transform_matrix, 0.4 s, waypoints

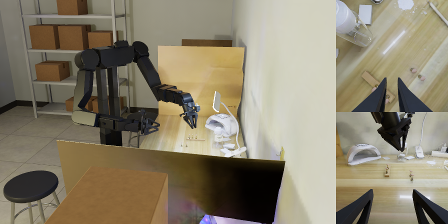R 490 -29 83, 73 68 -4, 68 -73 -1, 60. L 670 94 110, 50 -5 -86, -16 -99 -3, 17. Camera 1806 -1099 797, -71 62 -34, 66 75 0
right matrix: 0.032 0.678 0.734 0.490 0.019 -0.735 0.678 -0.029 0.999 -0.008 -0.036 0.083; gripper: 0.060
left matrix: 0.850 -0.162 0.502 0.670 -0.157 -0.986 -0.052 0.094 0.503 -0.034 -0.864 0.110; gripper: 0.017

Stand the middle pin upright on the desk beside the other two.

right matrix: 0.031 0.678 0.734 0.490 0.020 -0.735 0.678 -0.029 0.999 -0.007 -0.036 0.083; gripper: 0.061
left matrix: 0.891 -0.110 0.439 0.660 -0.097 -0.994 -0.052 0.146 0.442 0.004 -0.897 0.075; gripper: 0.016
